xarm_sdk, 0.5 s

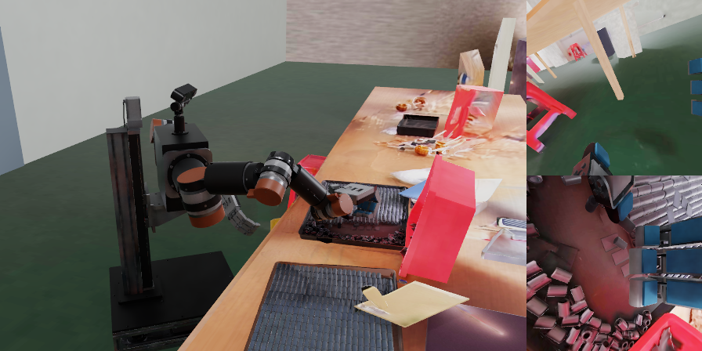R 655 -430 48, 10 2 -99, -99 7 -10, 5, tips -98 -69 133, -89 -95 125, -54 -94 103, -29 -110 99. L 458 434 -301, 88 28 -38, 27 -96 -7, 144, tips -104 36 147, -157 204 127, -126 221 126, -95 234 127. Base. Head -33 30. Camera -203 -1997 854, 28 90 -34, 95 -30 0
right.set_servo_cartesian([654.8, -430.5, 48.4, -174.5, 1.7, -94.1])
right.set_gripper_position(30)
right.move_thumb(-97.6, -69.4, 133.3)
right.move_index(-88.6, -95.2, 124.6)
right.move_middle(-53.9, -94.5, 102.7)
right.move_ring(-29.4, -110.2, 99.0)
left.set_servo_cartesian([458.2, 433.8, -301.1, -170.0, -67.2, 6.5])
left.set_gripper_position(844)
left.move_thumb(-104.3, 35.9, 147.0)
left.move_index(-156.7, 204.3, 127.5)
left.move_middle(-126.4, 220.9, 126.4)
left.move_ring(-94.6, 234.5, 126.7)
base.move(0.0, 0.0, 0.0)
head.move(-32.9, 29.9)

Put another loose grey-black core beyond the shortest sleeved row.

right.set_servo_cartesian([662.8, -424.3, 31.3, -174.4, 1.6, -86.0])
right.set_gripper_position(20)
right.move_thumb(-98.0, -69.3, 133.3)
right.move_index(-88.7, -95.4, 124.8)
right.move_middle(-53.8, -94.3, 102.4)
right.move_ring(-29.2, -109.8, 98.4)
left.set_servo_cartesian([458.3, 433.9, -301.1, -169.9, -67.2, 6.5])
left.set_gripper_position(842)
left.move_thumb(-104.3, 35.6, 147.0)
left.move_index(-157.2, 204.9, 127.0)
left.move_middle(-126.7, 221.3, 126.1)
base.move(0.0, 0.0, 0.1)
head.move(-32.9, 29.8)
